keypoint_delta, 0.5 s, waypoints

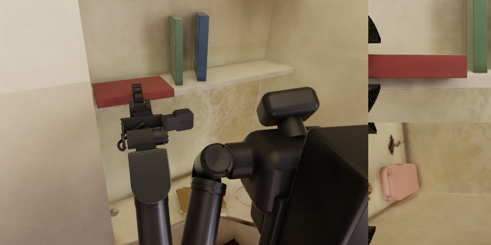R 487 723 849, -27 28 92, 96 2 27, 105. L -145 286 692, -24 0 97, 0 100 0, 51. Camera 914, 0 48 88, 100 0 0

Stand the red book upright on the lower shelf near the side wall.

L497501520500496500500505500
